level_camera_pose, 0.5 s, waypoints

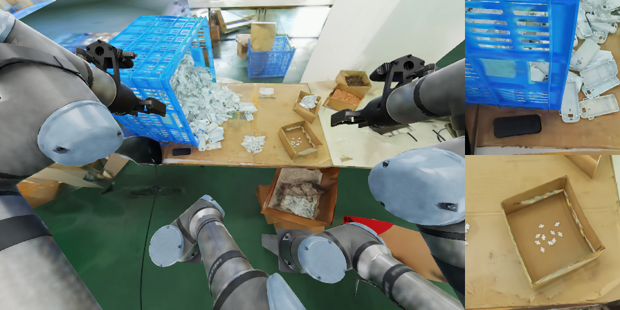R 352 352 299, 7 88 47, 99 -2 -11, 79. L -273 320 331, 1 87 50, 100 2 -4, 87. Camera 758, -3 88 48, 100 3 0
R588588325507588547599498489079 L432580333501587550600502496087

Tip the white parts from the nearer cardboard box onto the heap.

R579626337541579545579494439035
